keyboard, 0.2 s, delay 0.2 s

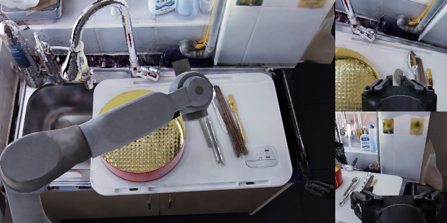R 395 936 346, -28 27 92, 95 -2 30, 102. L 64 977 542, 5 89 46, 97 -16 20, 16. Camera 1095, 0 89 46, 100 0 0

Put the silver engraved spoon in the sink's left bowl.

L> d34 f28 w1 q2 l1 x1
